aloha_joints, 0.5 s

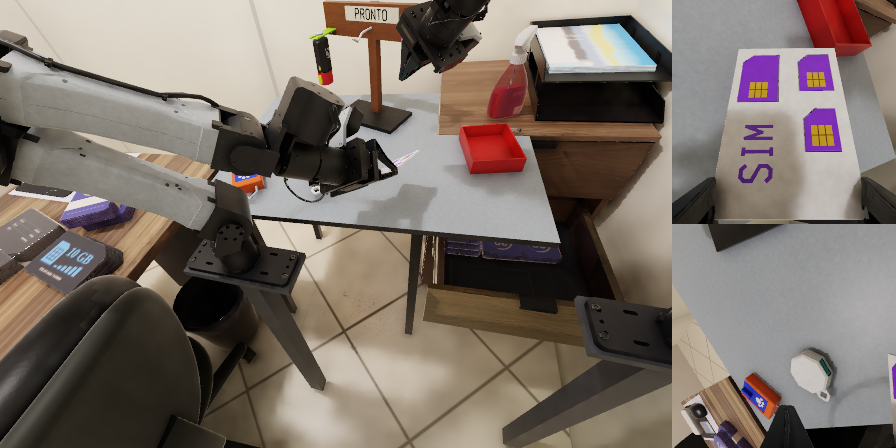R joints 49 106 96 -42 -5 89, 314 70 212, 34 52 -78, -50 -61 -62, 0. L joints -56 48 14 -3 -10 -53, 175 102 94, 58 -55 -60, -18 -80 57, 67. Camera -241 4 438, 62 29 -73, 28 -95 -14
[-0.982, 0.841, 0.239, -0.047, -0.176, -0.921, 0.68, 0.857, 1.847, 1.669, -0.729, -0.083, 1.546, 0.00]

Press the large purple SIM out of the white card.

[-1.190, 1.381, 0.359, 0.261, -0.637, -0.719, 0.26, 0.867, 2.122, 1.921, -1.060, -0.060, 1.308, 0.00]
